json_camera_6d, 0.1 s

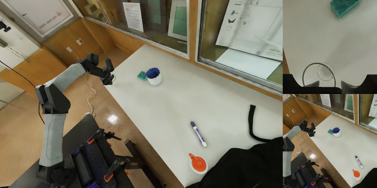R -237 -98 837, 54 15 83, 38 83 -40, 53. Camera 617, -33 -52 -79
{"arm": {"position": [-0.237, -0.098, 0.837], "rotation": [0.750, -0.529, -0.398, 0.376, 0.835, -0.401], "gripper": 0.053}}

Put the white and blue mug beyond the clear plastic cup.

{"arm": {"position": [-0.249, -0.132, 0.799], "rotation": [0.726, -0.528, -0.441, 0.413, 0.847, -0.335], "gripper": 0.054}}
